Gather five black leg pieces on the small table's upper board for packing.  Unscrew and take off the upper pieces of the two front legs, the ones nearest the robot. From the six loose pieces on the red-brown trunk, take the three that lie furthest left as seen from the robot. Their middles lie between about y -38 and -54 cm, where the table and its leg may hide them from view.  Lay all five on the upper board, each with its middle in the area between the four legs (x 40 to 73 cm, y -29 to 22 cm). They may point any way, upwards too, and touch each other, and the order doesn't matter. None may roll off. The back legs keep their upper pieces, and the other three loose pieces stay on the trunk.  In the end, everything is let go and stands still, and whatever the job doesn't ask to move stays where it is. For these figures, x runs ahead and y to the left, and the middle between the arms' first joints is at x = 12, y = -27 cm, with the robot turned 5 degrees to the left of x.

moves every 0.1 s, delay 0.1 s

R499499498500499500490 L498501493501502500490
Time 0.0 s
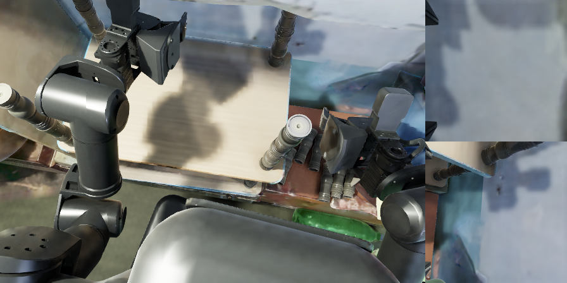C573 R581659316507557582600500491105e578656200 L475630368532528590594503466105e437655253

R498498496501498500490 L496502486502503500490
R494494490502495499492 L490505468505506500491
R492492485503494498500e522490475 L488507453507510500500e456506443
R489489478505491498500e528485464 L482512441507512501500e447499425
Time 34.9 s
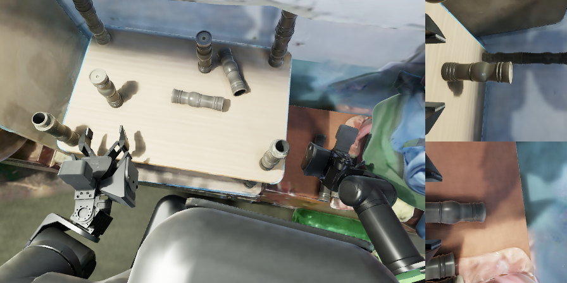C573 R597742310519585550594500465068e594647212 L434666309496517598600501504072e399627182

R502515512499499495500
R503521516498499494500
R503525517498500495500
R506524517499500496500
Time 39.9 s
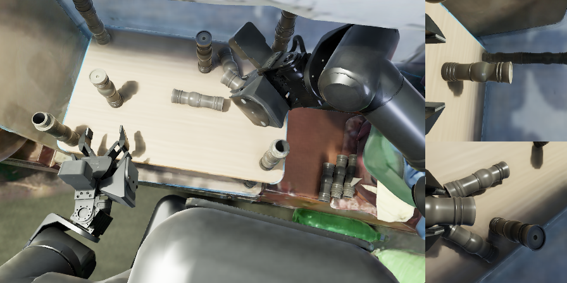C573 R514656328461583539563493577037e593613258 L434666309496517598600501504072e399627182

R440530466500493498490
R449531468500493498490e476510507
R458531472500494498490e482503506
R476530483500497497490
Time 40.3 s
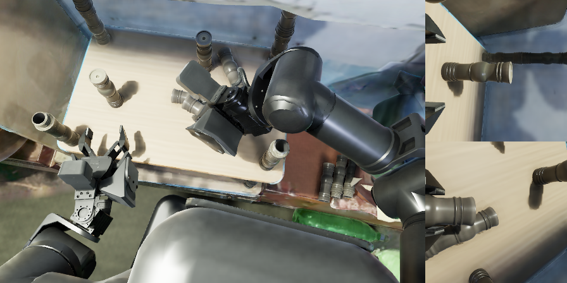C573 R491667317459584537556491583037e581619261 L434666309496517598600501504072e399627182

R484529489
R494523496
R498517497e502499500
R501509500e504496501
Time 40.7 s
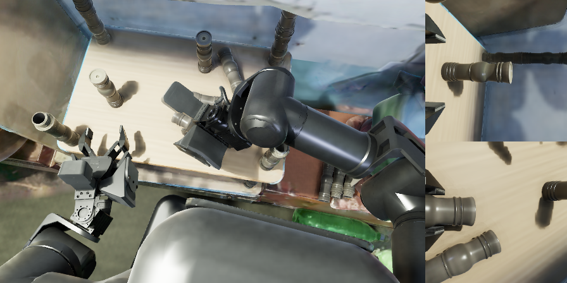C573 R485676313460584536554490584037e577622262 L434666309496517598600501504072e399627182

R504504501
R503501502
R502501502
R502501502
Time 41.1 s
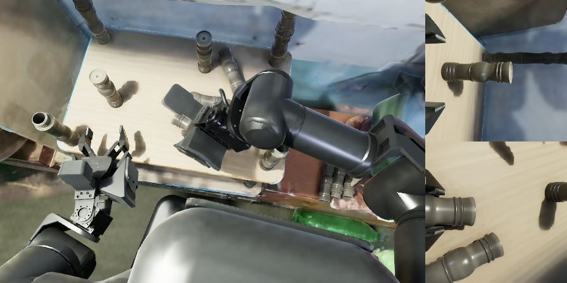C573 R485677313460584536554490584037e578621262 L434666309496517598600501504072e399627182

R502501502
R501501501
hold
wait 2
R500500500501499500522
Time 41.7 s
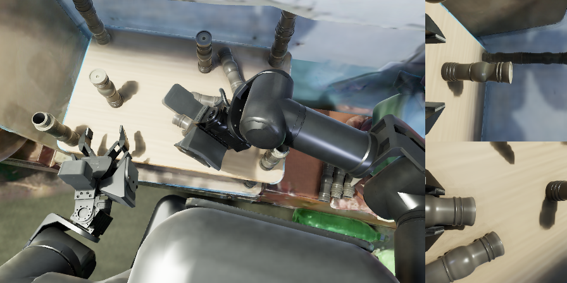C573 R485678313460585536554490584037e578621262 L434666309496517598600501504072e399627182

R500500500501499500522
R500500499500500500518
R499499499500500500505
R499491499
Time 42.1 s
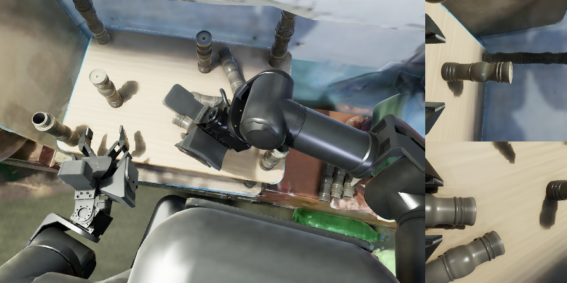C573 R486678313460584536554489584057e578620262 L434666309496517598600501504072e399627182

R499483499
R510464504498500503500e512478507
R521450509495500504500e522467507
R543450523497502504500
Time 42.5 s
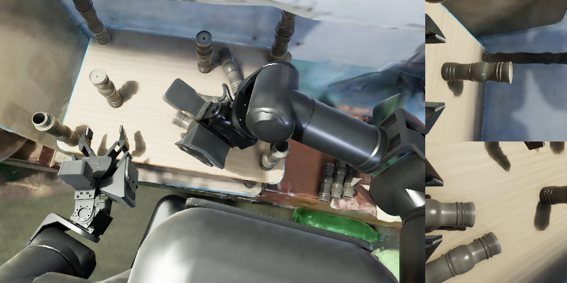C573 R488669312458585532553494584058e581616263 L434665309496517598600501504072e399627182

R555457528497502505500
R568473531499502503500
R570482532502502502500
R563492528502502501500
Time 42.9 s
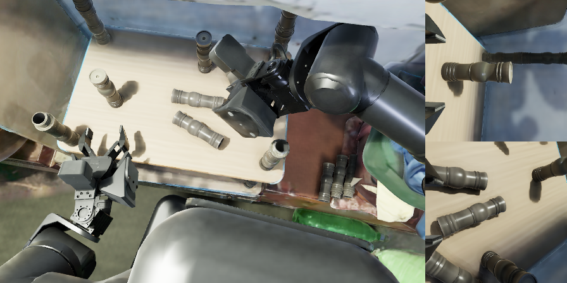C573 R509655322453583529554502584058e596604260 L434665309496517598600501504072e399627182

R557499523502501501500
R539502516
R528504510
R511502504
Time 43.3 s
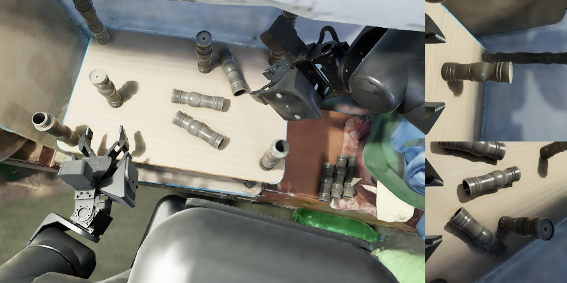C573 R528654329452582531555501583058e606599253 L434665309496517598600501504072e399627182

R506501502
hold
hold
hold
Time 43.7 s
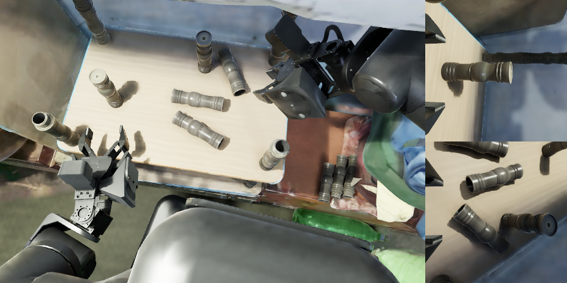C573 R530654330452582531555501584058e607599252 L434665309496517598600501504072e399627182

hold
hold
hold
hold
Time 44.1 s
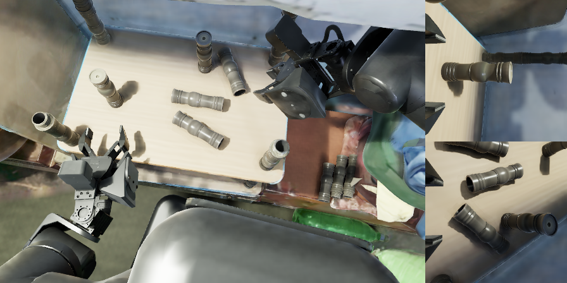C573 R530654330452582531555501583058e607599252 L434665309496517598600501504072e399627182

hold
hold
hold
hold
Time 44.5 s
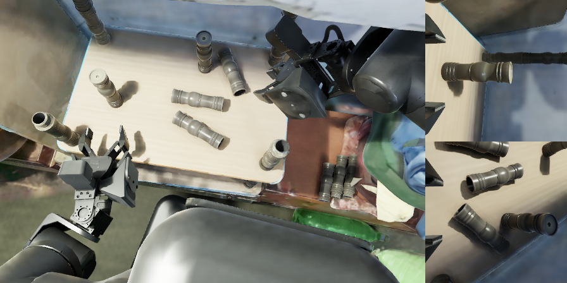C573 R530654330452582531555501583058e607599252 L434665309496517598600501504072e399627182

hold
hold
hold
hold
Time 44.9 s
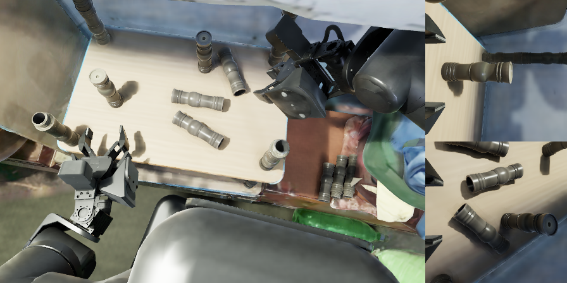C573 R530654330452582531555501583058e607599252 L434665309496517598600501504072e399627182

done
